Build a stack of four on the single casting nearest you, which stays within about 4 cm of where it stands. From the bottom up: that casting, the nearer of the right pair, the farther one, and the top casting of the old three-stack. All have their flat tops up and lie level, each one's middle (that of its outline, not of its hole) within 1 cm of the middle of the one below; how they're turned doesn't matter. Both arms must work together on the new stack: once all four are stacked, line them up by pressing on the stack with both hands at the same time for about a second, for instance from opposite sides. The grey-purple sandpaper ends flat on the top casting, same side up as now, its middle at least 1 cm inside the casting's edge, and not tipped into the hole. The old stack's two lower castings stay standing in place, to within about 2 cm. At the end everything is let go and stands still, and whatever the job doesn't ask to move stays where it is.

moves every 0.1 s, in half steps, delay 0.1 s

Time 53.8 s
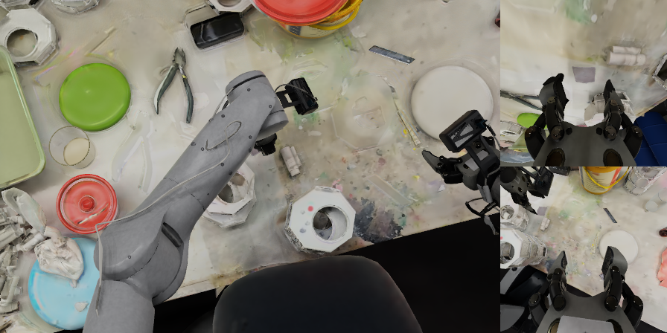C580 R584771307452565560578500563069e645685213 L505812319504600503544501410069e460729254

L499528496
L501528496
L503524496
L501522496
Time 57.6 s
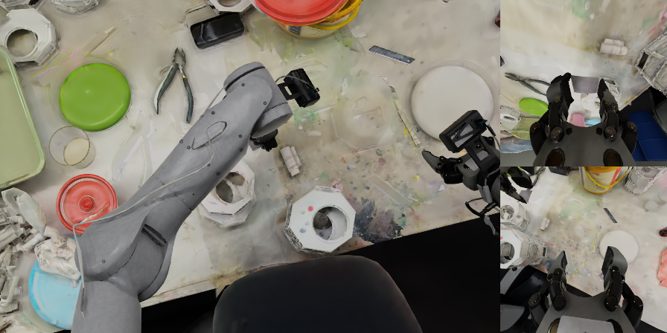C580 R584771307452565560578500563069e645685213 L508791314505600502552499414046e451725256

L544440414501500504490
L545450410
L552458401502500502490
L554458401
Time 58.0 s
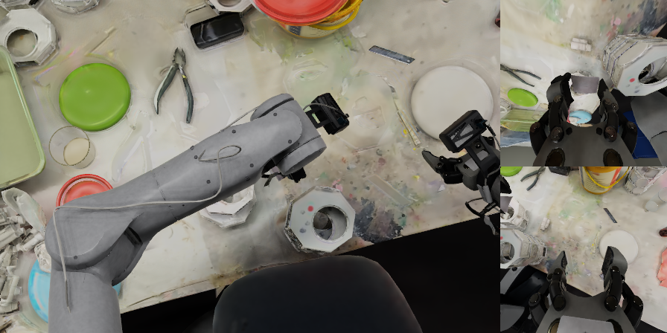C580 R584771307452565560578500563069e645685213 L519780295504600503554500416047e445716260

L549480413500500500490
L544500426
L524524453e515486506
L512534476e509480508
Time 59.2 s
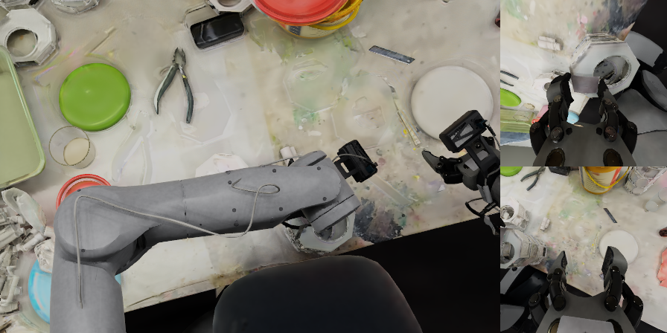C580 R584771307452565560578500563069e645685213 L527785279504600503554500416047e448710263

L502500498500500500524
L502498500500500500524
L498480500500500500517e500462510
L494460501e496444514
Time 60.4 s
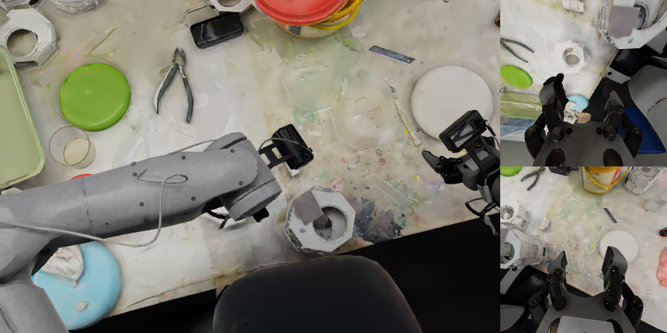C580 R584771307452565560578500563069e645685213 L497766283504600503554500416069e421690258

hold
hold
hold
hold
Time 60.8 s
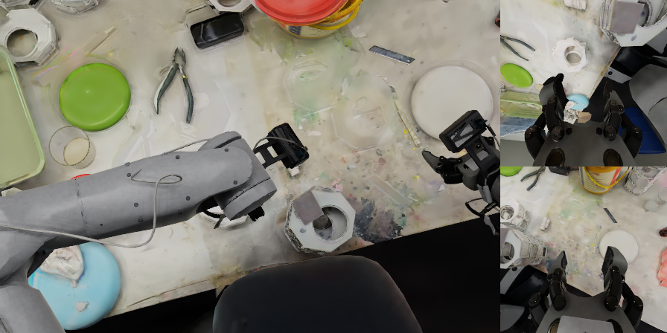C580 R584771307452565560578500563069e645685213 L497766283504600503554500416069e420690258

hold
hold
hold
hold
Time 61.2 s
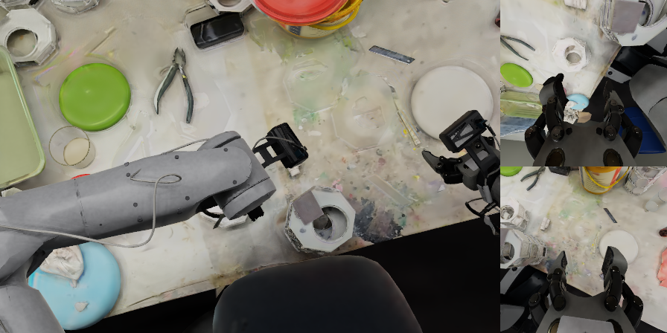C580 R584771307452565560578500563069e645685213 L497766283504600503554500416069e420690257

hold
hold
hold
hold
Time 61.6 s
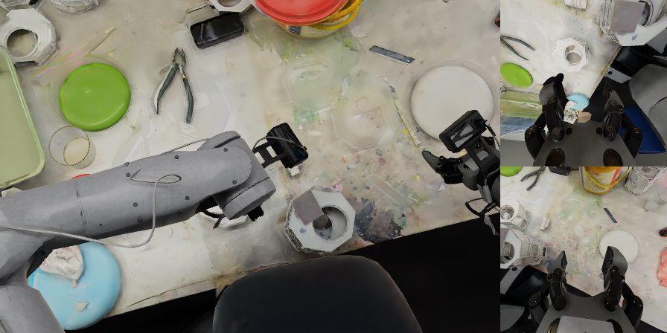C580 R584771307452565560578500563069e645685213 L497766283504600503554500416069e420690257

done
